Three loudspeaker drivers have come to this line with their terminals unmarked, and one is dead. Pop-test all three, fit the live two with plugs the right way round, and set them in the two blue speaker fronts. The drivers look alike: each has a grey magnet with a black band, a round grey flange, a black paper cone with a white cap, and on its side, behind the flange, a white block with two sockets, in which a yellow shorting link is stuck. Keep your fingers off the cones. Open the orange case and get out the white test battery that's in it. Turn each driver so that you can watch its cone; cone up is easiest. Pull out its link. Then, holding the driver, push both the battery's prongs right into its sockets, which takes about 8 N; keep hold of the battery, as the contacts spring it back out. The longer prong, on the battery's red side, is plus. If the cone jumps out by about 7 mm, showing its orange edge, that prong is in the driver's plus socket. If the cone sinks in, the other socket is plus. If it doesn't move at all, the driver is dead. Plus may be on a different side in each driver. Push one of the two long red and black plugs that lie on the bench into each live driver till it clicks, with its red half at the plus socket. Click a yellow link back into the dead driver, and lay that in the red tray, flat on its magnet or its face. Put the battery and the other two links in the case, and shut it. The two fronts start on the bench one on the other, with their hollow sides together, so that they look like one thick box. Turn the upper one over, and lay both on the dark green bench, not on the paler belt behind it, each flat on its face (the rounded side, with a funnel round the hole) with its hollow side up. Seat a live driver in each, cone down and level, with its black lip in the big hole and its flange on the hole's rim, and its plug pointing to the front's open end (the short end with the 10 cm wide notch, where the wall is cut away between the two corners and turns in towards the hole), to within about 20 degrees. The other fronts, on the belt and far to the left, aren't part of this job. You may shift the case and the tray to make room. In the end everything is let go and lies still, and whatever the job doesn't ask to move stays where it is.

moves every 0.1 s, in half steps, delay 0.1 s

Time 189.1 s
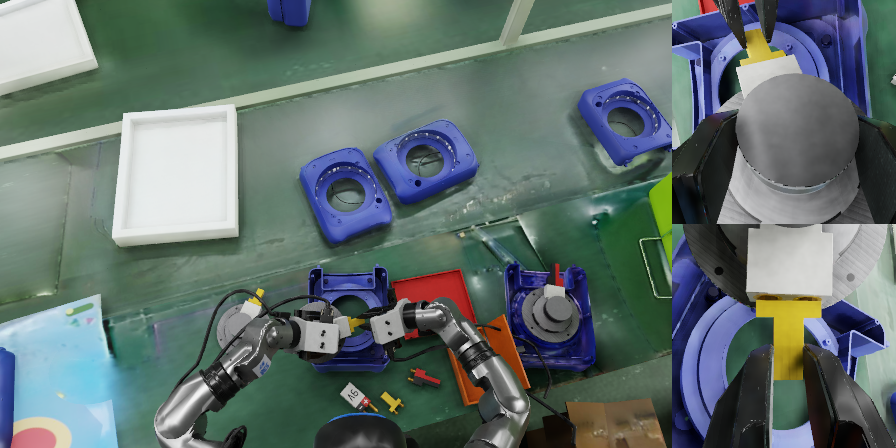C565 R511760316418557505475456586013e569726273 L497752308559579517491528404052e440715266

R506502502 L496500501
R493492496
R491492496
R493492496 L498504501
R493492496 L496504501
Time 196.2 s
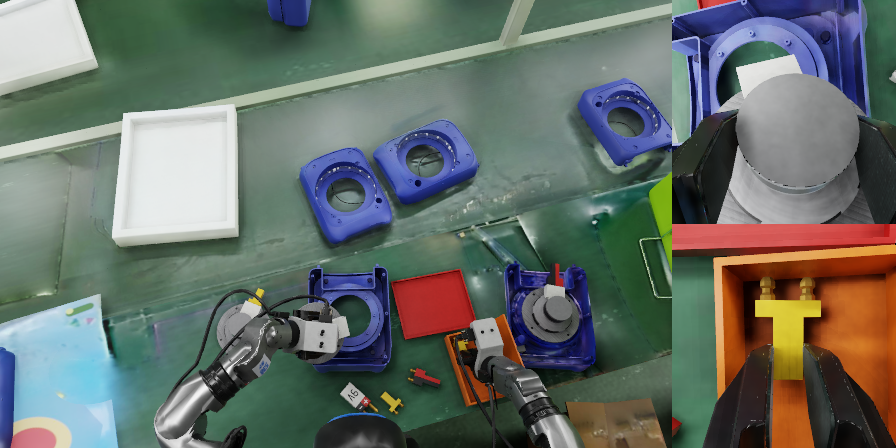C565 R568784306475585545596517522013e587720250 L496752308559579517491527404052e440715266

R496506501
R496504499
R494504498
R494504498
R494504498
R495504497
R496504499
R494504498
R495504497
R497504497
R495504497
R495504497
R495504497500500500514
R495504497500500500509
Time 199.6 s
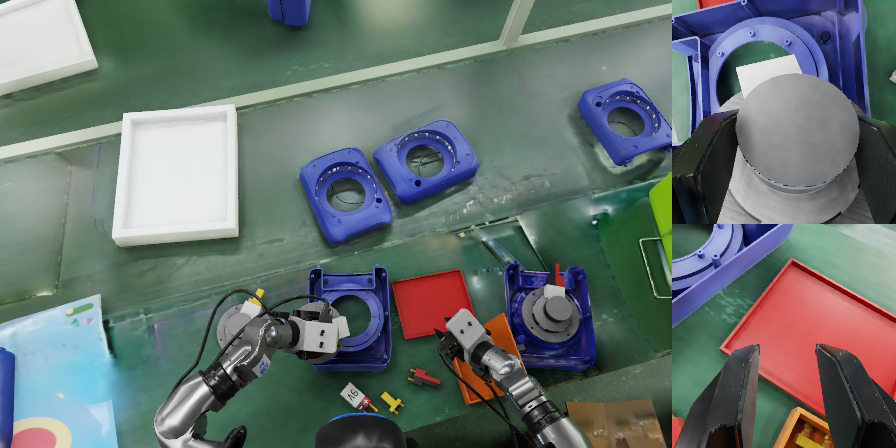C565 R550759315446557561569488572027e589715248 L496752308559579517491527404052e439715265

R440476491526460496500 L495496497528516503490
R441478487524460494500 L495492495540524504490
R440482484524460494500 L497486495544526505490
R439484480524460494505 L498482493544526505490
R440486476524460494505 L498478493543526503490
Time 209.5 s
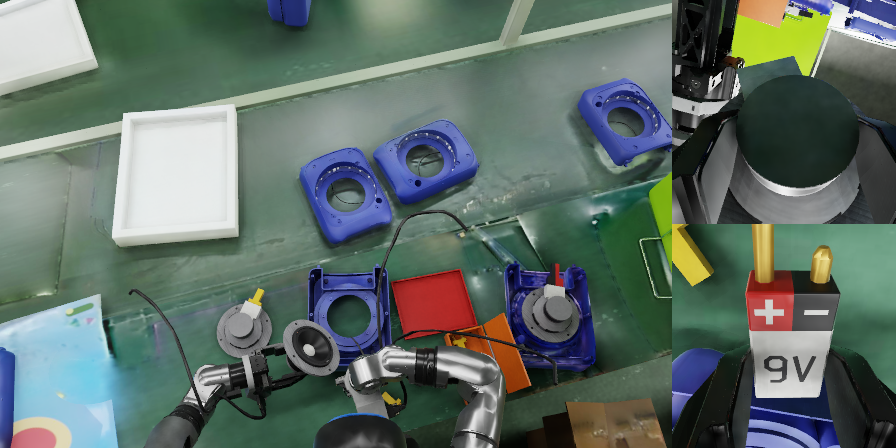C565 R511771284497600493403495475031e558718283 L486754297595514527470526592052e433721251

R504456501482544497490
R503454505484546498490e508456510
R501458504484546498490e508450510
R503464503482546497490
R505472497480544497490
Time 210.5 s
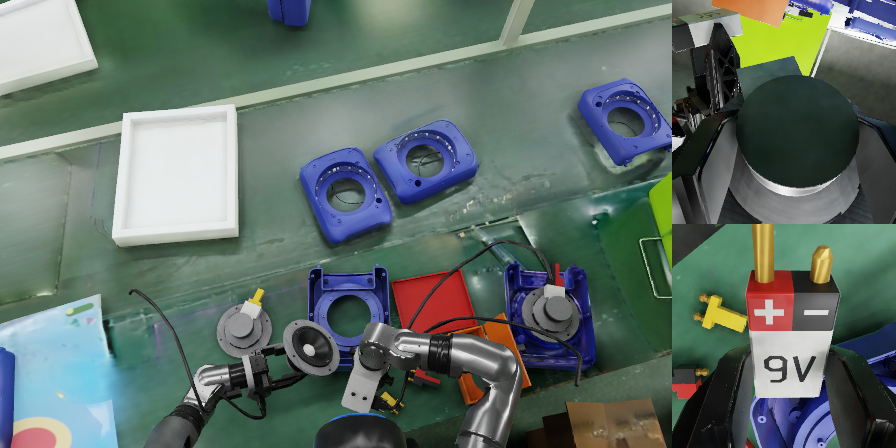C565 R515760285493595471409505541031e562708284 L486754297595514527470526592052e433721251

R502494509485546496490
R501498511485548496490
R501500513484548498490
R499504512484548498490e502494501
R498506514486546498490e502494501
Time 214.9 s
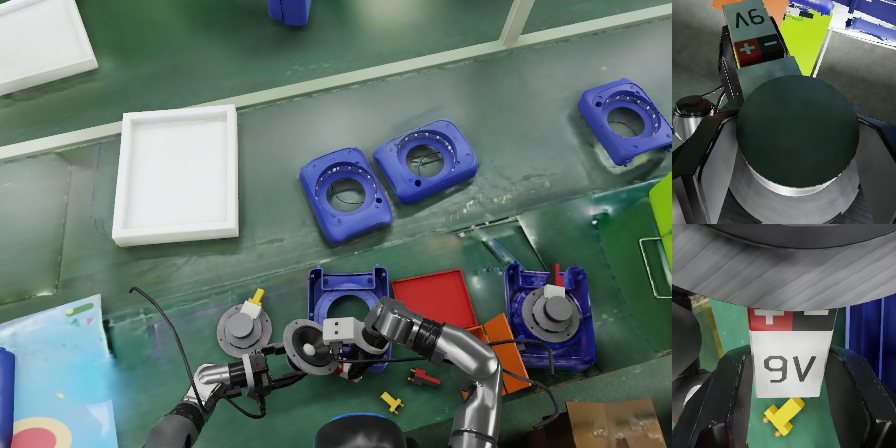C565 R506762293461583460501544590031e555712286 L486754297595514526471526592052e433720252

R474484504504494509490 L509510482494506498490
R474482505504494509490 L511510482494506498490
R478484505504494509490 L510508484494506498490
R480486505506496510490 L510510484494506500490
R481488503506494510490 L511512482494506500490
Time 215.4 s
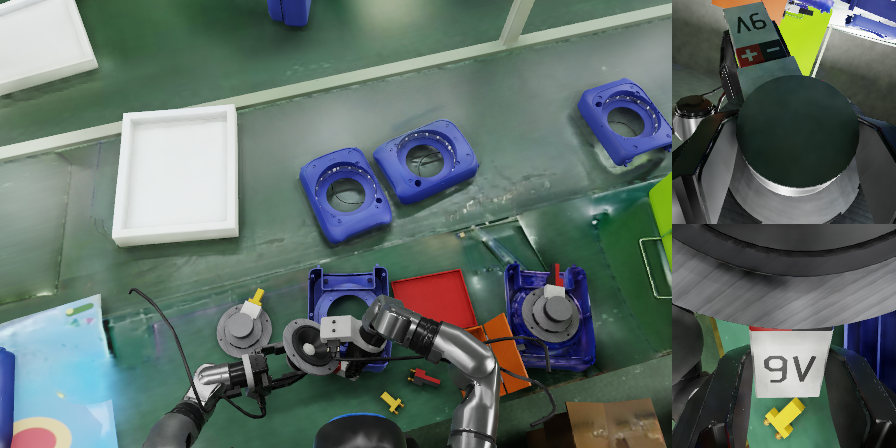C565 R505761293460582459501545589031e554711286 L486754297595514527470526592052e433720253

R481488503506494510490 L511512482494508500490
R481488503504494509490 L511510482494508498490
R481488503504494509490 L511510482494508498490
R481488503506494510490 L511510482494508500490
R481488503506494508490 L513512483494508500490
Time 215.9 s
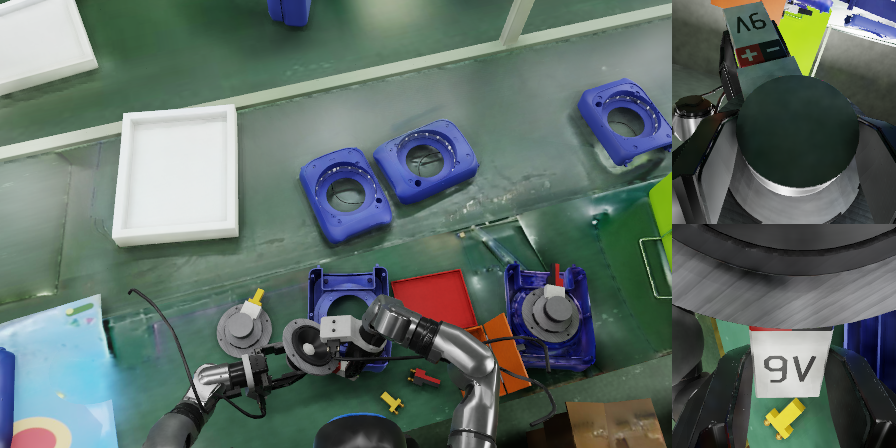C565 R505761293460582459501545589031e554711286 L486754297595514527470525592052e433719253

R481488503506494508490 L513512483492508500490
R481488503506494508490 L513510483494508498490
R482486504506494508490 L513510483494508498490
R482486504506494508490 L513510483494508498490
R481486503506494510490 L513512483494508498490
R496498499503496505490 L507506489496504499490
R507506496502498501490 L501502496498502499490
R512508495 L500500500498500499490
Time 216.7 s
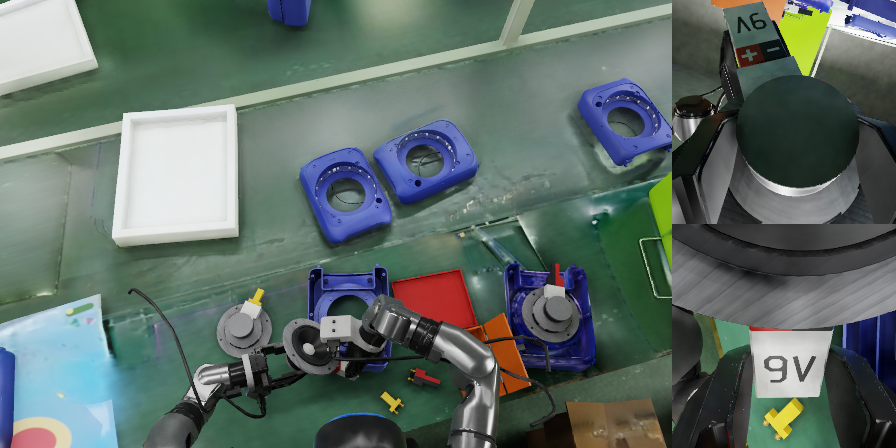C565 R505761293460582459500544590031e554711286 L486754297595514527471526592052e433719253

R516512494
R518514494
R516512494
R516510494
R518512494
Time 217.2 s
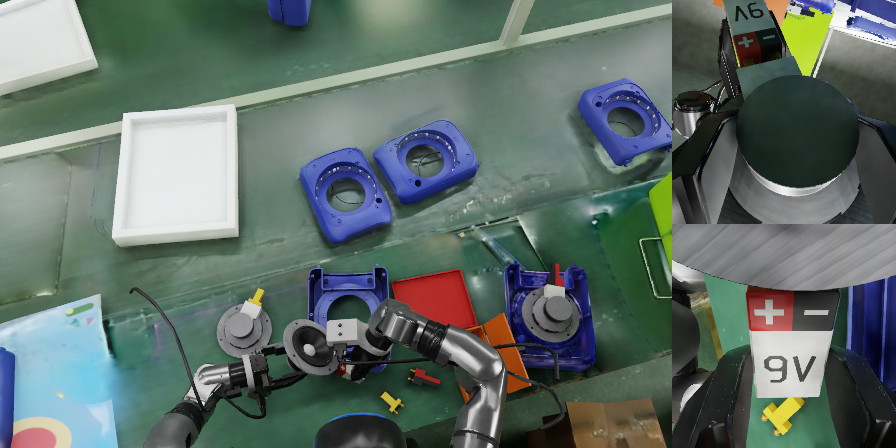C565 R508763292460582460500544590031e557712285 L486754297596514526471526592052e433719253

R518514494
R518514496
R516512496
R509508498
R504506499
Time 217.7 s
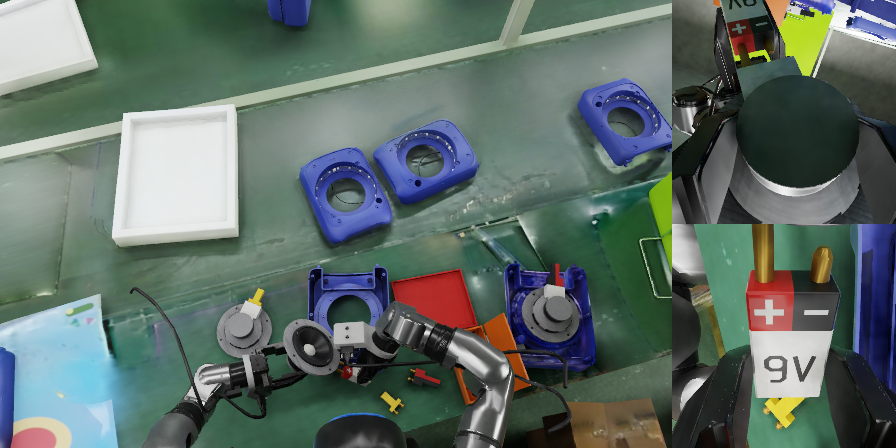C565 R511764291459582459500545589031e560713284 L486754297595514526471526592052e433720253

R504506499
R504506499
R504506499
R504504501
R504502501
hold
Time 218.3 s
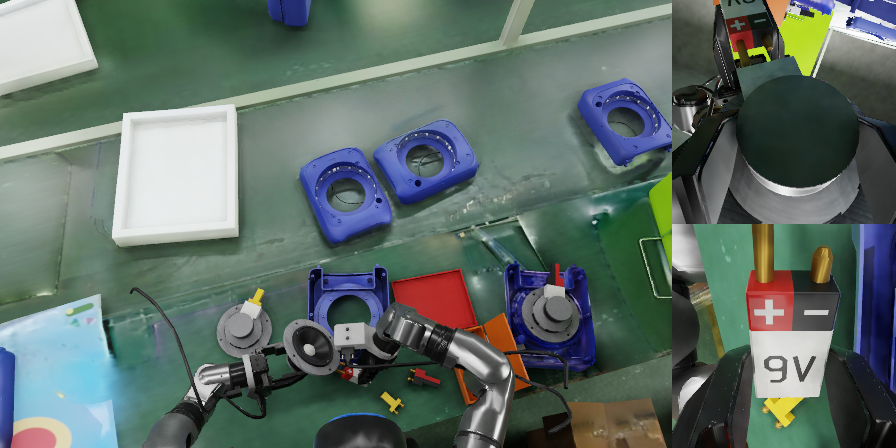C565 R511765291460582459500544590031e560713284 L486754297595514526471526592052e433720253

hold
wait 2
R507504498504488501490
R516508494510474501490
R517504492514462502490
R510496494518458503490
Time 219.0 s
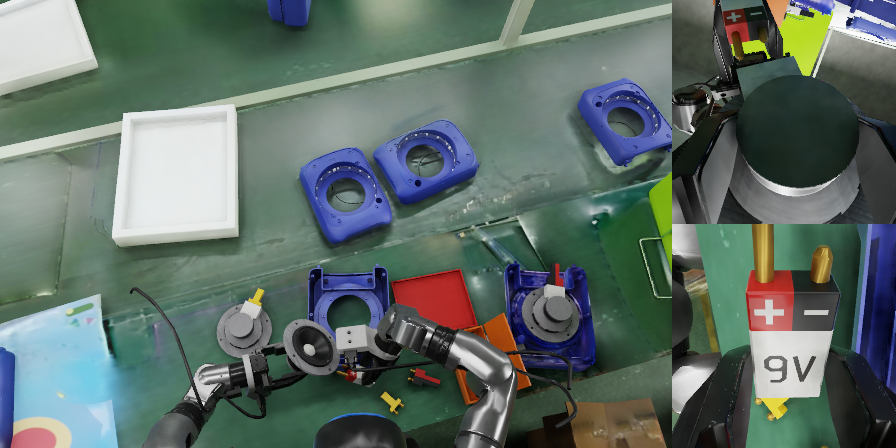C565 R513766290463583459492541591031e561712284 L486754297595514526471526592052e433720253

R505490495518456503490
R503486495518456503490
R503484495518456503490
R502480494518458503490
R500480492518458503490
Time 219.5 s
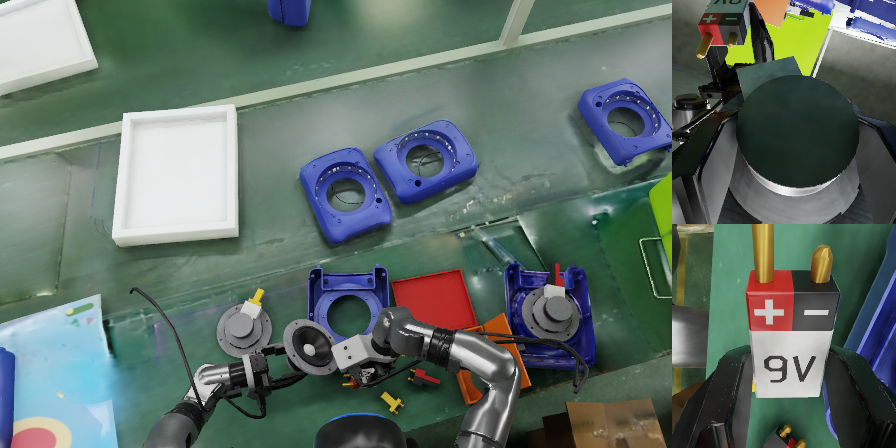C565 R514763289476589461459527587031e561708284 L486754297595514526471526592052e433720253

R498478491518458503490
R498480493518456503490
R496480493518456503490
R496484493518456503490
R496486493518458503490
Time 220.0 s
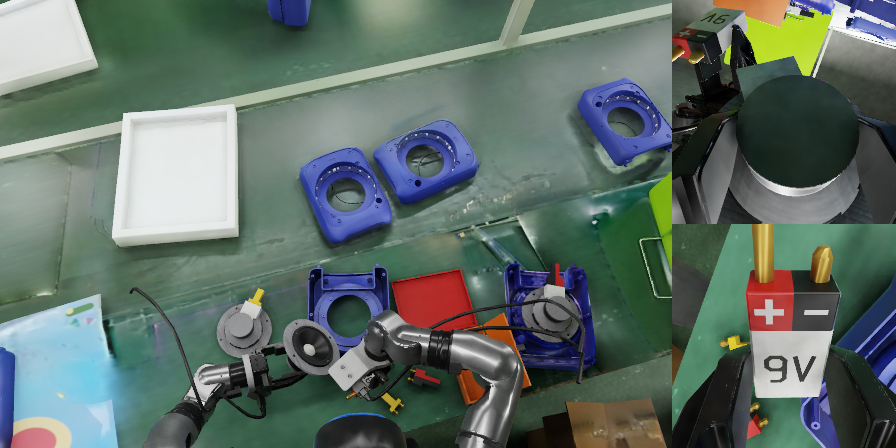C565 R513759287485593466432515572031e561704285 L486754297595514526471526592052e433720253

R493492494518458503490
R493494494518458503490
R491500494518458503490
R489504493518456503490
R489512493518456503490
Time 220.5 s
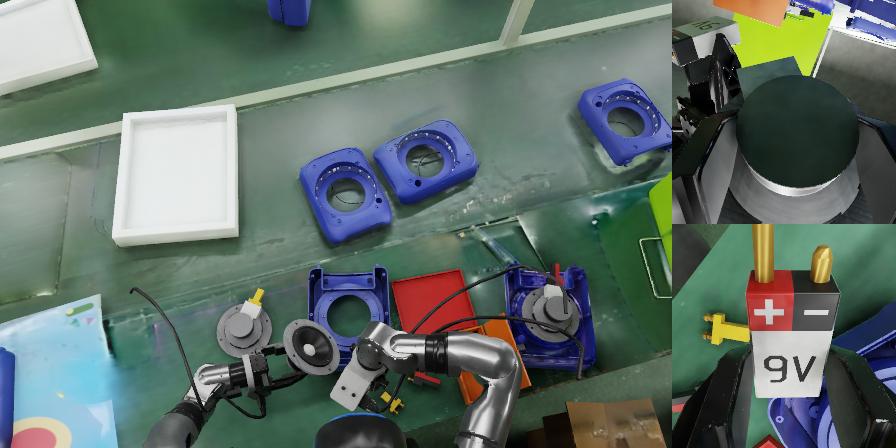C565 R512758285492596474414506551031e560703286 L486754297595514526471526592052e433720253

R489516495518456503490
R489522495518458503490
R488526497518458503490
R488532497520456503490
R490536497520456503490
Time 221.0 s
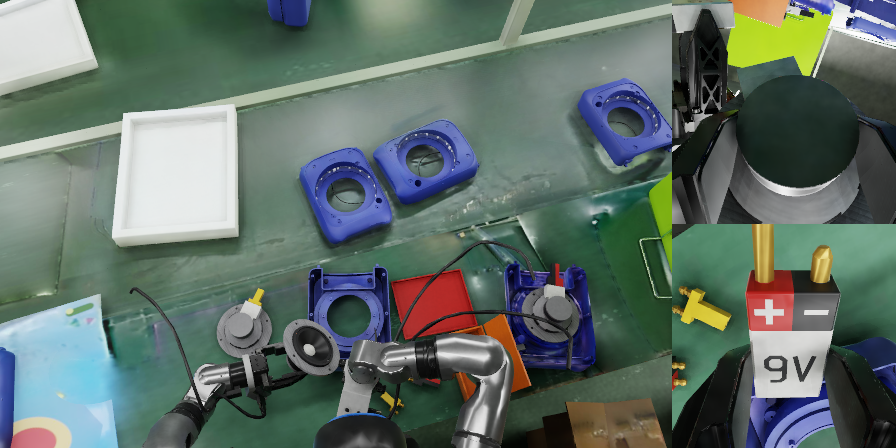C565 R510762283497599485402500521031e556704287 L486754297595514526471526592052e433720253

R491538496518456503490
R491540494518458503490
R490542491516456502490 L502496501
R489546487514454504490 L505490503
R493540496516458502490 L502496501
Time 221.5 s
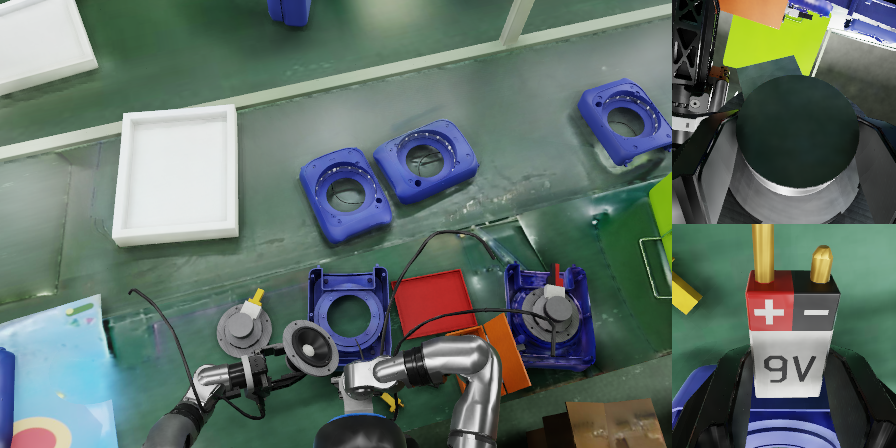C565 R508770282497600498401497488031e553707287 L485754297595514527470526592052e433719252

R496538501518458503490
R496536499518458503490
R498534499518458501490
R498532499518460501490
R499530502516462502490
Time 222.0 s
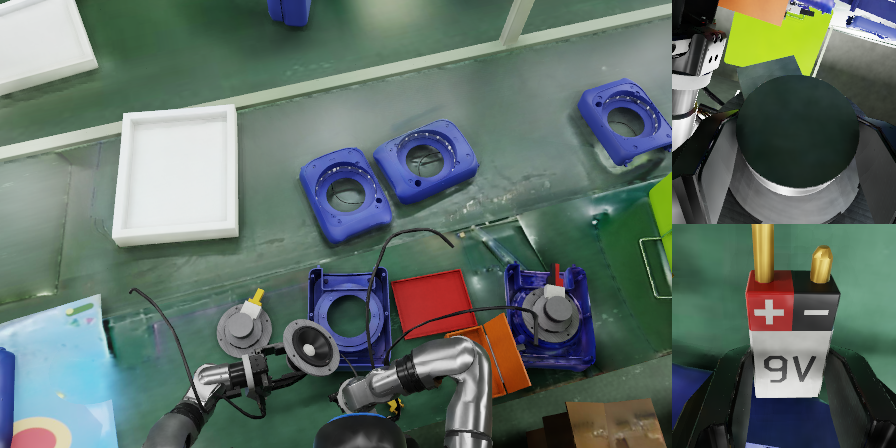C565 R507778282493599510411499454031e549710288 L486754297595514526471526592052e433719253

R501522502510476501490
R502520501504488499490
R501520498
R501520498
R502520501
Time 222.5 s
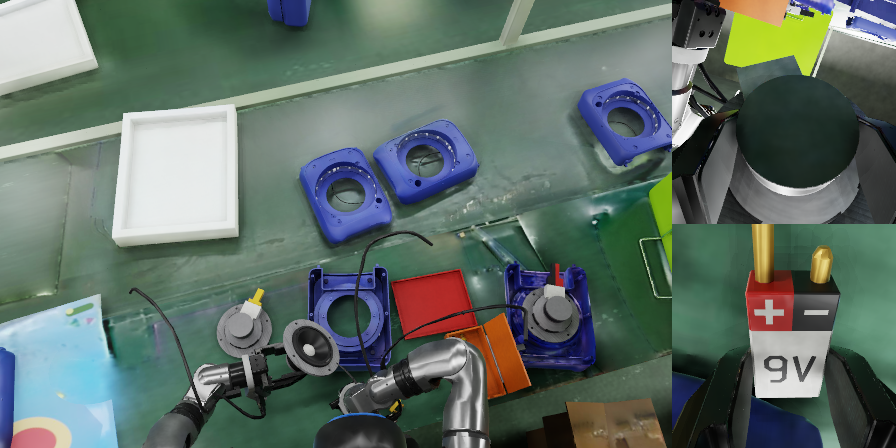C565 R507783282491599514417500445031e548712287 L486754297595514526471526592052e433719253

R502520501
R502518501
R500512500
R500508500
R501504498
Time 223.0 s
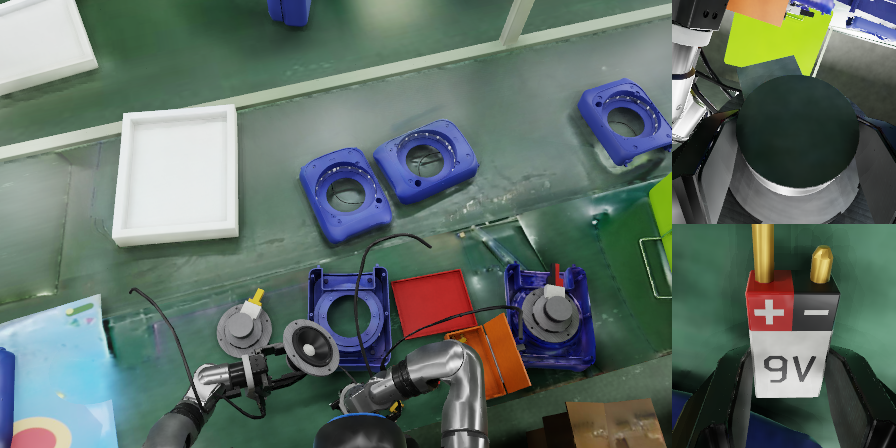C565 R507785282491599514417500445031e547713287 L486754297595514526471526592052e433719253

R501504498
R501504498
R501504496
hold
hold
hold
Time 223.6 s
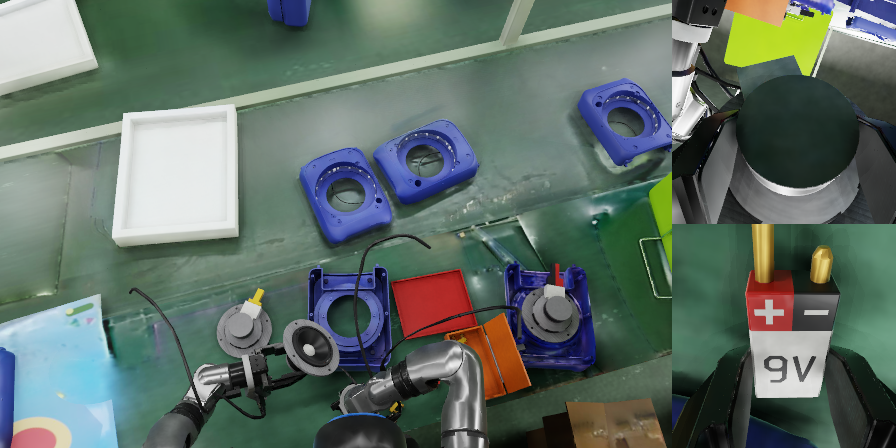C565 R507786282492599514417501444031e547714287 L486754297595514526471526592052e433719253

hold
R500500500500500500514
R500500500500500500514
R500500500500500500512
hold
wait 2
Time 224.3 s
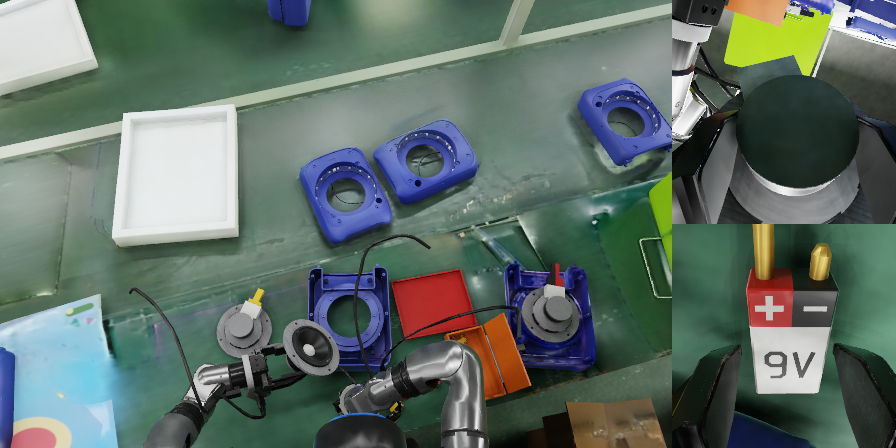C565 R507786282492599514417501444043e548713287 L486754297595514526471526592052e433719253

hold
R500468500
R500436500500496500500
R524422496499482502495
R550428490496470501495
R570452487496466499490
R566474484496466499492
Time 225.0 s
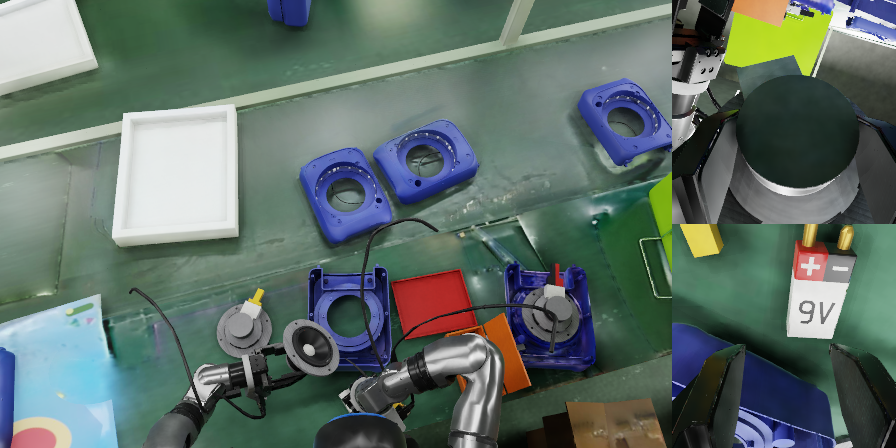C565 R514772283489598514424501435036e555702287 L486754297595514526471526592052e433719253

R560490485496472499500
R544494491499478498500
R531508494499488498500
R522518495499494498500
R519522499
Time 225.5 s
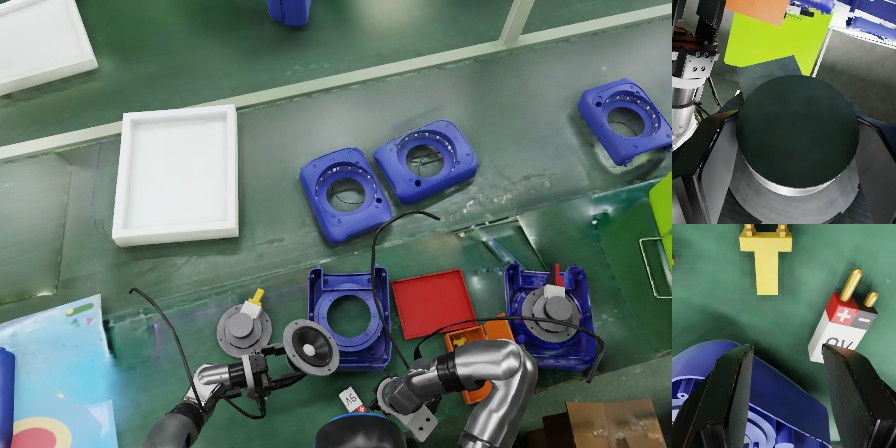C565 R523771282488599511433500425032e564698284 L486754297595514526471526592052e433719253

R518520503
R516516502
R516514502
R514514502
R514516504
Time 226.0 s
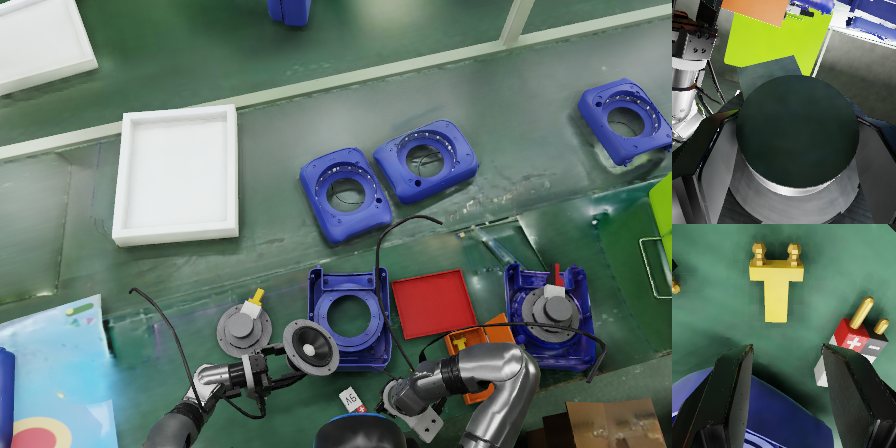C565 R526775281488599511434500425032e565700283 L486754297595514526471526592052e433719253

R512512503
R510506503
R506502502
R504502501
R504502499
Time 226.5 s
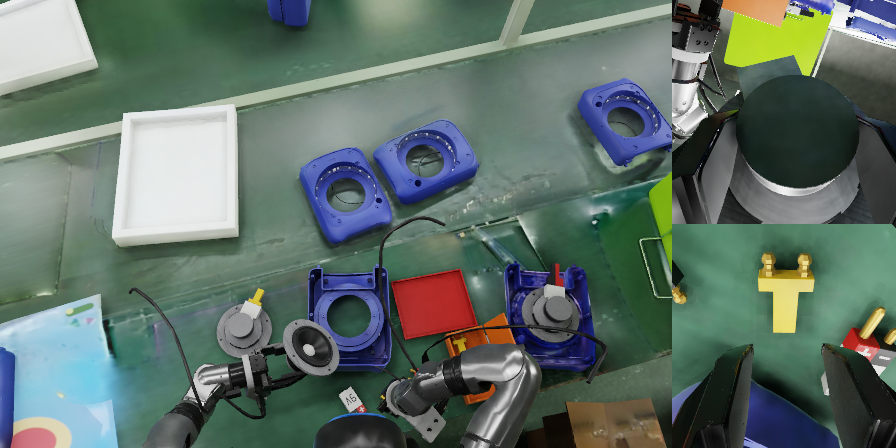C565 R527777281489599511434501425032e566702283 L486754297595514526471526592052e433719253

R504502499
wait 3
R499516502
R497528503
R495532505500502500500
R494526507
R495520505
R497516505
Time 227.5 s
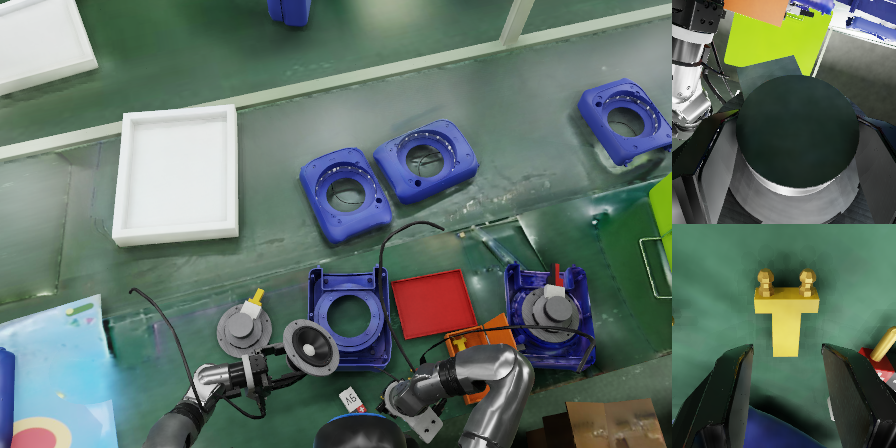C565 R527783282489599510433500426032e564705283 L486754297595514526471526592052e433719253

R497516503
R497516503
R495516503
R497514503
R497508503
